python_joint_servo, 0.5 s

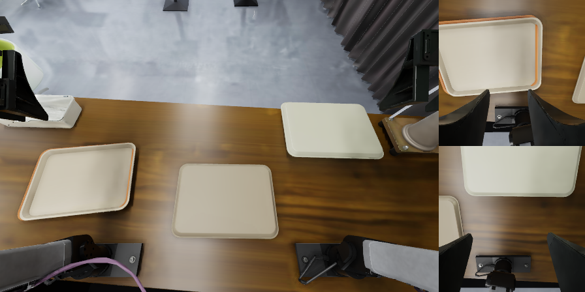R joints -11 85 109 -87 -6 -9, 274 -351 305, 47 1 -88, -1 -100 -2, 87. L joints 16 85 103 -85 7 12, 270 373 275, 40 -2 -91, 3 -100 3, 43. Camera 56 2 552, 46 0 -89, 0 -100 0
right.servo_j([-0.195, 1.481, 1.904, -1.515, -0.104, -0.155])
right.gripper.move(0.087)
left.servo_j([0.273, 1.492, 1.794, -1.478, 0.126, 0.214])
left.gripper.move(0.043)

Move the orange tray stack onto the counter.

left.servo_j([0.495, 1.438, 1.575, -1.354, 0.213, 0.449])
left.gripper.move(0.038)
